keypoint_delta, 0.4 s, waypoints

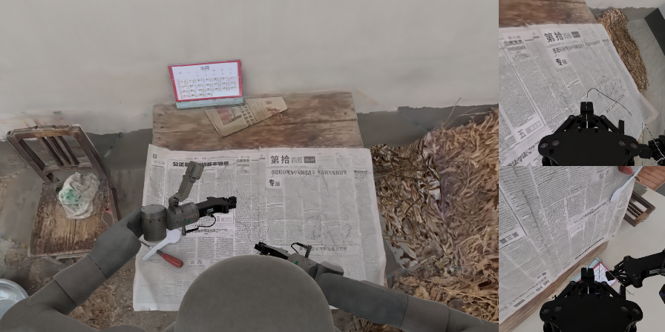R 25 1130 302, -57 64 50, -75 -66 -1, 1. L -60 1119 435, 74 50 44, 67 -57 -48, 1. Camera 1293, -1 90 44, 100 1 0

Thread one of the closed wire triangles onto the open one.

R498501499495498499502503499 L495502503497499505504493502
